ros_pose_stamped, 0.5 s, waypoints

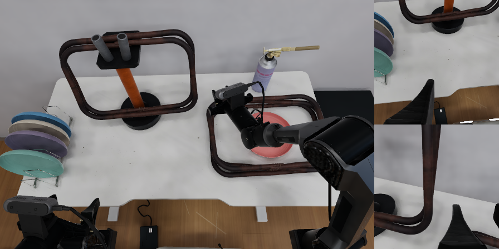R 452 -80 219, 89 34 -30, 36 -93 0, 41. L 84 295 308, 75 -7 -66, -8 -100 1, 100. Camera 1 4 844, 47 4 -88, 0 -100 -5
right_pose: {position: {x: 0.4518, y: -0.0801, z: 0.2190}, orientation: {x: -0.792, y: -0.146, z: -0.583, w: 0.109}}
right_gripper: {position: 0.0410}
left_pose: {position: {x: 0.0842, y: 0.2954, z: 0.3085}, orientation: {x: 0.910, y: -0.036, z: 0.412, w: 0.021}}
left_gripper: {position: 0.0998}

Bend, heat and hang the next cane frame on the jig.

right_pose: {position: {x: 0.4068, y: -0.2948, z: 0.1811}, orientation: {x: -0.947, y: -0.084, z: -0.311, w: -0.004}}
right_gripper: {position: 0.0425}
left_pose: {position: {x: 0.0843, y: 0.2952, z: 0.3086}, orientation: {x: 0.910, y: -0.036, z: 0.412, w: 0.021}}
